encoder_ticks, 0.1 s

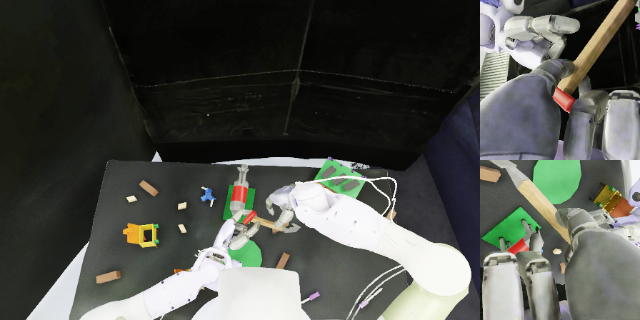R joints 131 -40 -43 105 -50 24 -20, 423 -94 241, -32 13 -94, -94 -16 30, 33, tips -42 -82 196, -38 -121 194, -18 -81 94, 4 -77 91, 19 -89 78. L joints 33 -40 27 118 -56 -42 -14, 415 -33 247, 31 -95 3, 86 27 -43, 14, tips -39 90 191, -38 112 191, -19 77 97, 5 76 97, 19 85 80. Camera 75 38 1285, 47 -2 -88, -2 -100 1
3537,1592,1553,3247,1478,2322,1826,33,-42,-82,196,-38,-121,194,-18,-81,94,4,-77,91,19,-89,78,2422,1595,2350,3396,1406,1566,1884,14,-39,90,191,-38,112,191,-19,77,97,5,76,97,19,85,80

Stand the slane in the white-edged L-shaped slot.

3533,1592,1552,3250,1476,2317,1824,35,-42,-83,195,-38,-121,194,-18,-81,94,4,-77,91,19,-89,78,2422,1595,2351,3396,1406,1566,1885,0,-39,90,191,-38,112,191,-19,77,97,5,76,97,19,85,80
